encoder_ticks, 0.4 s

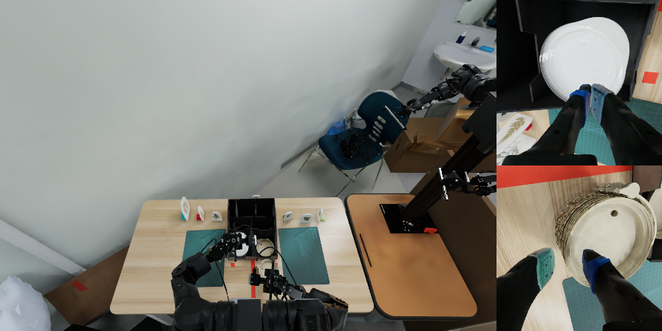R joints 14 37 -64 103 5 16 -59, 210 -75 76, 33 14 -94, 94 -13 31, 23. L joints -48 -22 68 74 -21 -33 59, 366 62 127, 35 -10 -93, -94 -5 -35, 0. Camera -96 -10 1241, 65 1 -76, -1 -100 -2
2213,2465,1316,3224,2100,2232,1375,23,1505,1794,2821,2891,1810,1673,2717,0

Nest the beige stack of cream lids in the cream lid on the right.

2210,2453,1308,3190,2081,2223,1398,0,1546,1503,2829,3149,1799,1684,2615,13
